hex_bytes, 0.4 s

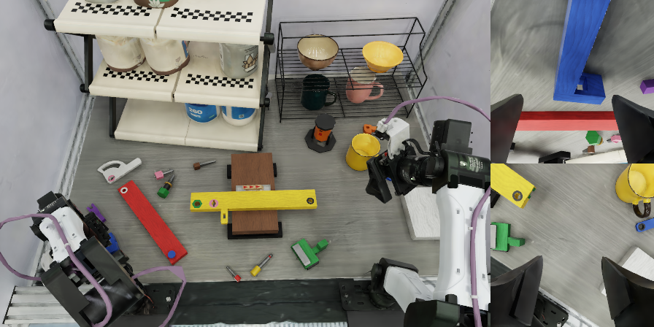R 303 729 409, -40 74 54, 81 0 59, 66. L -364 914 319, 0 100 1, -66 -1 75, 100. Camera 953, -1 85 53, 100 1 0

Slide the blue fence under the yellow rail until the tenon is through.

8008008008008008005B08087FE7CC80680080D07C
